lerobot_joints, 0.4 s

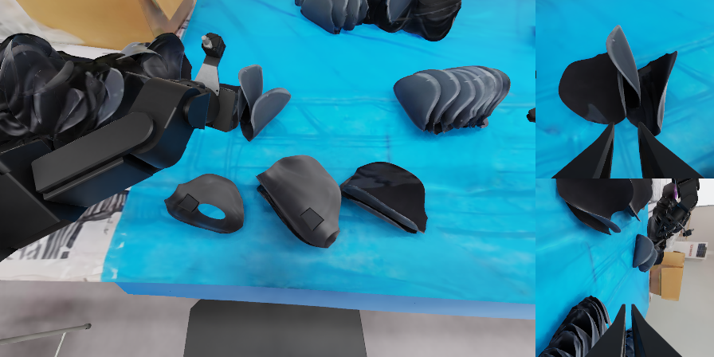R joints -79 81 101 -83 25 -12 -70, 490 -397 181, 17 88 -45, 13 43 89, 6. L joints 42 -35 -61 115 43 43 -58, 584 106 110, 70 -28 -66, -37 -93 0, 23. Torso joints 100. Base. Camera 217 25 451, 50 0 -86, 0 -100 0
{"right_j1.pos": -78.9, "right_j2.pos": 81.4, "right_j3.pos": 100.6, "right_j4.pos": -82.7, "right_j5.pos": 24.9, "right_j6.pos": -11.8, "right_j7.pos": -69.9, "right_grip.pos": 6, "left_j1.pos": 41.8, "left_j2.pos": -34.8, "left_j3.pos": -61.3, "left_j4.pos": 114.7, "left_j5.pos": 42.7, "left_j6.pos": 42.8, "left_j7.pos": -57.5, "left_grip.pos": 23, "t1.pos": 100.0, "forward.pos": 0.0, "left.pos": 0.0, "turn_left.pos": 0.0}

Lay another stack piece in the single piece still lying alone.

{"right_j1.pos": -78.9, "right_j2.pos": 81.4, "right_j3.pos": 100.6, "right_j4.pos": -82.7, "right_j5.pos": 24.9, "right_j6.pos": -11.7, "right_j7.pos": -69.9, "right_grip.pos": 6, "left_j1.pos": 40.4, "left_j2.pos": -33.6, "left_j3.pos": -61.9, "left_j4.pos": 112.6, "left_j5.pos": 39.8, "left_j6.pos": 45.0, "left_j7.pos": -54.6, "left_grip.pos": 24, "t1.pos": 100.0, "forward.pos": 0.0, "left.pos": 0.0, "turn_left.pos": 0.0}
